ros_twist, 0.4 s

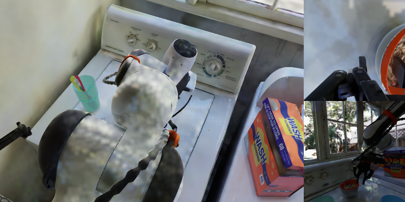R 689 118 88, 10 28 -95, 49 82 29, 35. Camera 112 -155 908, 54 28 -79, 46 -89 0

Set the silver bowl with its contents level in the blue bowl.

twist: {linear: {x: 0.002, y: 0.005, z: -0.017}, angular: {x: 0.00, y: 0.00, z: -0.01}}
gripper: {position: 0.034}
